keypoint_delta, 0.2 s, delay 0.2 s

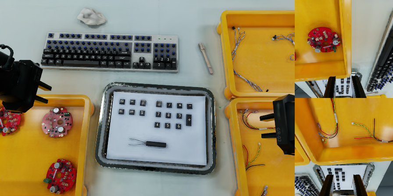R 282 463 63, -26 97 2, -9 0 -100, 29. L -270 473 151, 25 97 -2, 9 0 100, 22. Camera 604, -1 96 29, 100 1 0

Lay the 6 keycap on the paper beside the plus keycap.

done
